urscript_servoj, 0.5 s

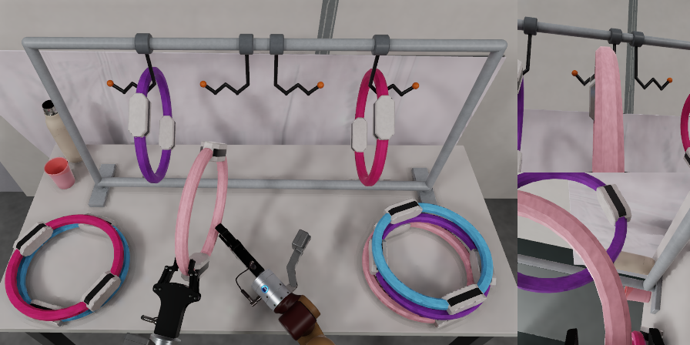R joints 8 3 -30 -83 83 11 11, 509 86 130, 75 65 12, 21 -7 -98, 54. L joints 36 9 6 -125 -7 -27 -6, 374 145 252, 90 -23 38, -26 -97 1, 22. Camera 1 1 1008, 62 -1 -79, -2 -100 -1
servoj([0.1461, 0.0546, -0.5151, -1.4572, 1.4545, 0.1954, 0.2007]) # right
rq_move(61) # right
servoj([0.6338, 0.1509, 0.0996, -2.1795, -0.1289, -0.4633, -0.1048]) # left
rq_move(175) # left

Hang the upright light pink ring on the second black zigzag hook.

servoj([-0.0420, 0.4738, -0.3300, -1.8521, 1.5341, 0.3341, 0.1062]) # right
rq_move(52) # right
servoj([0.2968, 0.1453, 0.0953, -2.1936, -0.2582, 0.0173, 0.0204]) # left
rq_move(255) # left
